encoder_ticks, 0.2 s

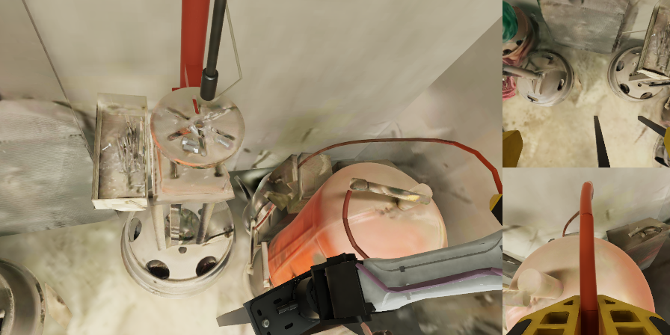R joints -109 115 84 -60 -50 -76, -2 -619 114, 73 -24 -64, -46 -86 -20, 9. L joints 13 78 99 -83 5 10, 280 278 316, 47 2 -88, 2 -100 -1, 94. Camera 48 -12 567, 33 -36 -87, -42 -88 21
803,3351,3000,1363,1477,1183,9,2193,2939,3170,1104,2107,2167,94

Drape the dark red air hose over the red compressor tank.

803,3349,2997,1371,1471,1185,0,2193,2939,3170,1104,2107,2167,94
